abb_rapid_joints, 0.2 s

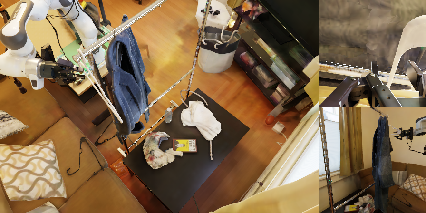R joints -99 15 53 -87 71 92 -11, 554 -304 959, 71 69 -12, 2 15 99, 45. Camera 1223 -482 1827, -33 32 -89, 69 72 0
MoveAbsJ [-99.0,15.2,53.1,-86.5,71.1,91.6,-10.9], vmax, fine, tool0;
g_MoveTo 45.1;

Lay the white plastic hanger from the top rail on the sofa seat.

MoveAbsJ [-97.8,15.5,53.7,-86.8,71.5,93.2,-10.9], vmax, fine, tool0;
g_MoveTo 44.4;
